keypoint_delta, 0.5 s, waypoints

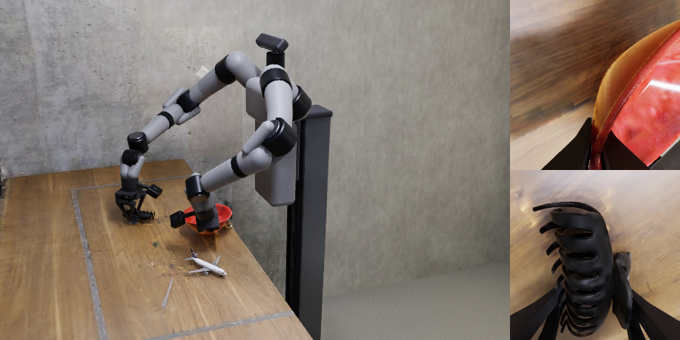R -415 808 1787, 0 100 0, -28 0 -96, 50. L -140 797 1647, 10 82 57, -17 -55 82, 6. Base. Camera 836, 0 34 94, 100 0 0

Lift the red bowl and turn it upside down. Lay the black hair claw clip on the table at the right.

R498438497494501490499499503 L498442497501505493499498503 B500500500
